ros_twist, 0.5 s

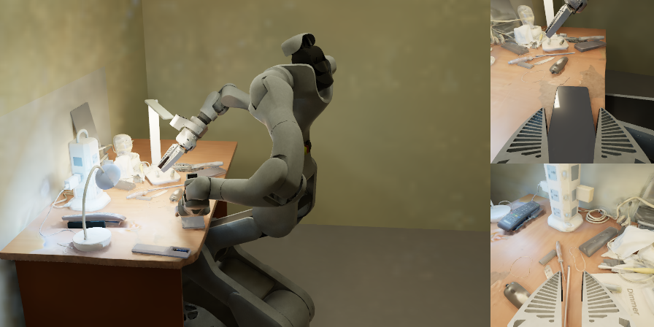R 316 -55 91, 42 57 -71, 80 -60 0, 36. L 55 136 27, 50 -65 -57, -79 -61 1, 93. Base. Camera -890 1517 818, 44 -83 -34, -88 -47 0

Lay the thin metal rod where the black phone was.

right_twist: {linear: {x: -0.017, y: -0.030, z: 0.000}, angular: {x: 0.06, y: -0.08, z: -0.04}}
right_gripper: {position: 0.020}
left_twist: {linear: {x: 0.006, y: 0.008, z: 0.042}, angular: {x: 0.03, y: -0.03, z: 0.00}}
left_gripper: {position: 0.094}
cmd_vel: {linear: {x: 0.000, y: 0.000}, angular: {z: 0.000}}
